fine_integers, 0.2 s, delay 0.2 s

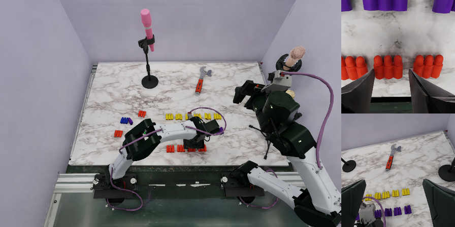R 242 -251 403, 99 -4 -15, -7 -98 -18, 87. L 166 -74 24, 26 0 -97, 1 -100 0, 48. Camera -174 46 947, 51 -1 -86, -1 -100 0
24240,-25059,40316,-23026,2609,-19827,8690,16579,-7424,2435,-31114,-174,-4127,4832

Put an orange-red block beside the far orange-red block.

24233,-25073,40335,-23013,2621,-19835,8700,18038,-5114,7147,-31020,-1306,-3869,7282
